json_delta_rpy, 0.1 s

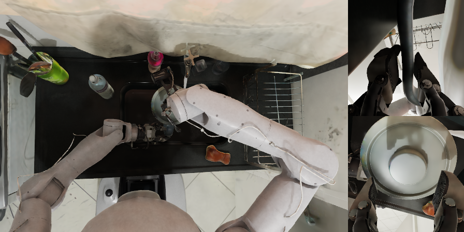R 422 -111 320, 16 8 -98, 42 -91 0, 81. L 306 -112 146, -3 -96 -26, 98 -8 19, 16. Camera 306 -8 1079, 8 -14 -99, -1 -99 14

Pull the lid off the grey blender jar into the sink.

{"right": {"position": {"x": 0.2, "y": -0.1, "z": -2.0}}, "left": {"position": {"x": 0.5, "y": 0.1, "z": -2.2}, "grip": 0.00}}
